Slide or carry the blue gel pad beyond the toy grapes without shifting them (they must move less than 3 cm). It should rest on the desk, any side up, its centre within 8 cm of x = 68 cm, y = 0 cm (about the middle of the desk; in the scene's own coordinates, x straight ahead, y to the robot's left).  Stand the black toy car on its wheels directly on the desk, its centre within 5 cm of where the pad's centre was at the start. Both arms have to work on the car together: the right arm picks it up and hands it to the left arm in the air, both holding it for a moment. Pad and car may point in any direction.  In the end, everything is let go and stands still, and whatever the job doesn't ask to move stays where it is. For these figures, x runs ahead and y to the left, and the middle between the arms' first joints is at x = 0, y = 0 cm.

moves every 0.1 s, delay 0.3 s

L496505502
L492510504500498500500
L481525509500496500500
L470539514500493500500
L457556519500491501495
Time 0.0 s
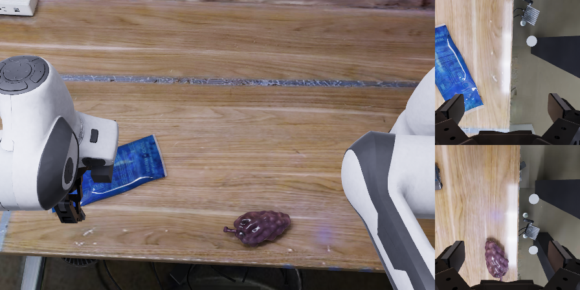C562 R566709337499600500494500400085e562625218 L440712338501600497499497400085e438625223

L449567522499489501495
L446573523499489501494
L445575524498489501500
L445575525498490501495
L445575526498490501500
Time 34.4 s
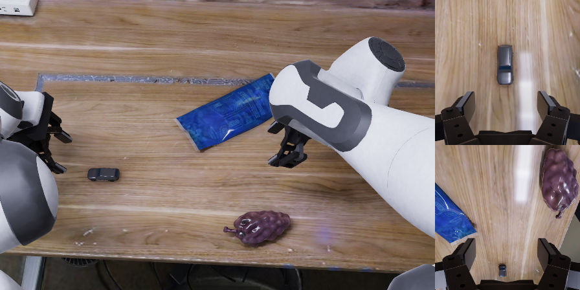C562 R524737374457590501496499400063e560620273 L415761380543590498496499400064e428629298

hold
hold
hold
hold
hold
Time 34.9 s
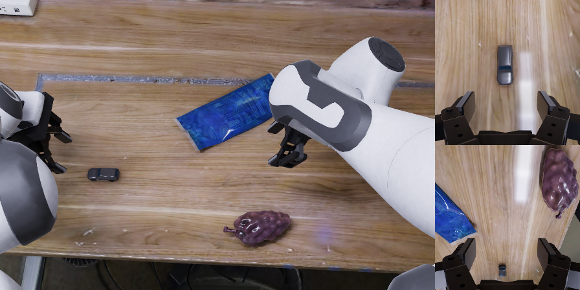C562 R524737374457590501496499400063e560620273 L415761380543590498496499400064e428629298

done
